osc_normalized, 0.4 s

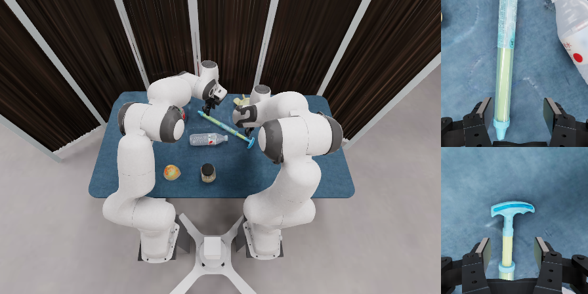R 489 -223 128, 0 2 -100, -84 54 0, 46. L 628 -2 139, -1 -1 -100, -85 53 1, 52. Camera -193 -18 1162, 49 -3 -87, -2 -100 2

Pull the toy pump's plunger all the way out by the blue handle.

[0.002, 0.002, -0.072, 0.002, 0.001, -0.036, -0.08, 0.020, -0.018, -0.107, 0.007, 0.000, -0.037, -0.25]
